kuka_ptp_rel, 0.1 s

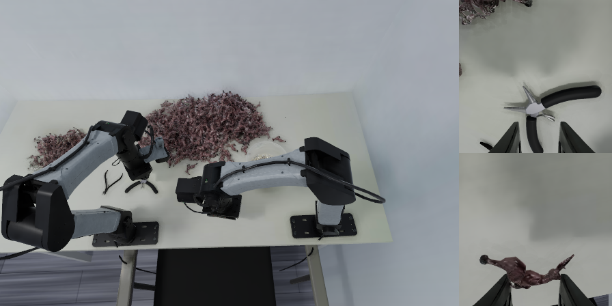R joints 82 104 74 -64 0 95, 42 -4 55, -1 -8 -100, -21 -97 8, 35. L joints -16 72 45 -62 0 45, 183 259 65, 3 0 -100, -88 -48 -2, 29. Camera -179 -17 837, 48 -1 -88, -4 -100 -1

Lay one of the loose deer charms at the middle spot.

R: PTP_REL {A1 -0.27, A2 1.08, A3 -1.85, A4 2.97, A5 0.09, A6 -0.20}
R: GRIP(31.5)
L: PTP_REL {A1 -4.49, A2 4.03, A3 3.80, A4 0.36, A5 -0.08, A6 -1.56}
L: GRIP(29.5)
